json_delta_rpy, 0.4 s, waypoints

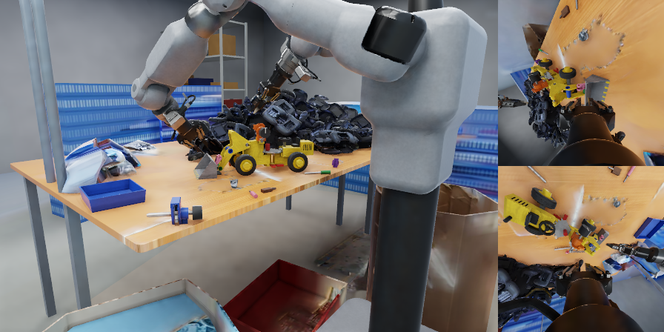R 554 -27 223, 64 15 -76, 0 98 19, 18. L 616 154 93, 12 -73 -67, 41 66 -64, 21. Camera -249 853 295, 67 -71 -23, -73 -68 0

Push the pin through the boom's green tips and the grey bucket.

{"right": {"position": {"x": -48.2, "y": -24.2, "z": -5.6}, "rotation": {"roll": -6.2, "pitch": -0.4, "yaw": 8.0}, "grip": 0.22}, "left": {"position": {"x": 0.3, "y": -1.4, "z": 0.6}, "rotation": {"roll": -0.1, "pitch": -0.1, "yaw": -0.1}, "grip": 0.25}}
